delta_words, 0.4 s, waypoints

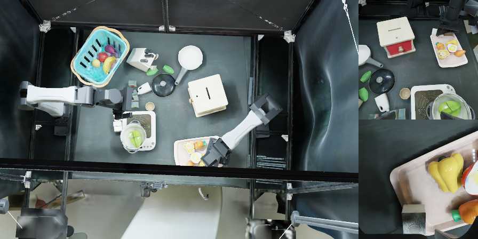R 188 2171 257, 0 100 0, -96 0 28, 58. L -206 1973 386, 75 67 -4, -4 -1 -100, 73. Camera 2214, 0 99 17, 100 0 0

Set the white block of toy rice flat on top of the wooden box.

R right 2 down 9 away 2 tipaway 1 close 1 L right 0
